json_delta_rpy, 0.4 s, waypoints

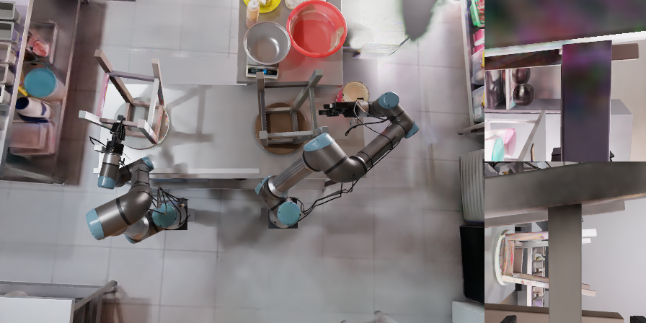R 485 -442 1157, 0 100 -2, 1 2 100, 88. L 440 484 1161, 98 -18 -2, 2 0 100, 31. Camera 3 -3 2736, 15 -4 -99, -1 -100 4

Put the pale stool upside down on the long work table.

{"right": {"position": {"x": 0.0, "y": 0.1, "z": 0.1}, "rotation": {"roll": 0.1, "pitch": 0.1, "yaw": 0.0}}, "left": {"position": {"x": 1.3, "y": 1.7, "z": 0.0}, "rotation": {"roll": 0.1, "pitch": -0.3, "yaw": 0.1}, "grip": 1.00}}
